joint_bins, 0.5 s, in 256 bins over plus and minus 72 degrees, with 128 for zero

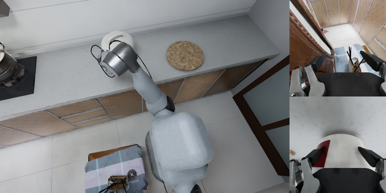R joints -90 -68 -22 102 48 3 -29, 213 -718 450, -16 -55 -82, 97 -26 -1, 100. L joints 87 -44 -22 -136 -52 35 -32, 424 220 323, 81 -10 -58, -15 -99 -3, 100. Camera 147 25 1382, -9 -40 -91, -98 21 0

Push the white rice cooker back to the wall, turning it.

114 140 133 98 144 125 106 255 128 128 128 128 128 128 128 255
